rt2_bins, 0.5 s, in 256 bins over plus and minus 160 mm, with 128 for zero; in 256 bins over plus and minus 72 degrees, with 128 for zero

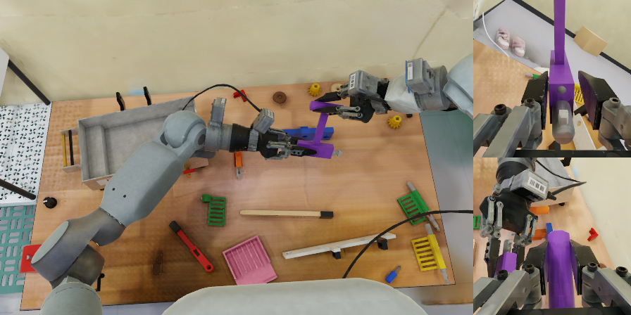R 489 -172 290, 28 72 -64, 96 -18 21, 20. L 429 -167 199, -17 -98 -7, -83 10 54, 28. Camera 101 26 965, 38 -2 -92, -6 -100 0

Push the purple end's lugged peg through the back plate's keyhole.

0 127 121 117 130 132 125 255 149 178 136 136 123 126 158
